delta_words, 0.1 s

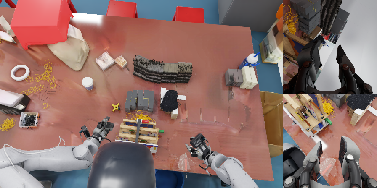R 264 1144 278, -58 52 63, 75 4 66, 34. L -167 1160 402, 39 34 86, -22 -87 44, 28. Camera 1396, 1 90 44, 100 -1 0

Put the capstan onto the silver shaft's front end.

R right 4 down 1 near 1 tipright 1 open 2 L left 21 down 14 away 10 tipaway 9 tipleft 1 open 1
